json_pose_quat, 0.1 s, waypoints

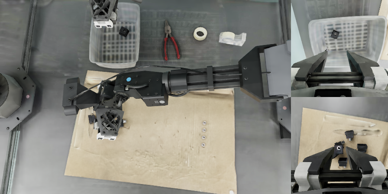R -68 145 79, -24 43 -87, 97 12 -22, 23. L 235 120 131, 0 -12 -99, -100 3 -1, 43. Camera -168 -18 788, 24 5 -97, 4 -100 -4
{"right": {"position": [-0.068, 0.145, 0.079], "rotation": [0.243, -0.660, -0.707, -0.074], "gripper": 0.023}, "left": {"position": [0.235, 0.120, 0.131], "rotation": [0.040, 0.696, -0.716, 0.043], "gripper": 0.043}}

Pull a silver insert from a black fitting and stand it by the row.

{"right": {"position": [-0.073, 0.145, 0.065], "rotation": [0.240, -0.659, -0.710, -0.067], "gripper": 0.022}, "left": {"rotation": [0.038, 0.697, -0.715, 0.043], "gripper": 0.044}}
